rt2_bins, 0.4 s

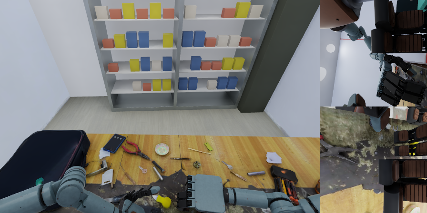R 269 -112 22, 5 -3 -100, -55 -84 0, 29, tips -73 -77 105, -75 -112 112, -53 -126 111, -14 -81 61, 5 -92 52. L 241 -9 114, 11 -78 61, -48 -58 -66, 145, tips -82 48 121, -116 208 90, -92 223 82, -12 82 61, 8 92 53. Base. Camera 56 2 664, 79 0 -61, 0 -100 0

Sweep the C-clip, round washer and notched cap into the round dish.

0 128 128 128 128 128 128 203 128 128 128 128 128 128 128 128 128 128 128 128 128 128 128 112 119 117 129 127 127 1 128 128 128 128 129 127 128 128 128 128 128 128 128 128 128 128 128 128
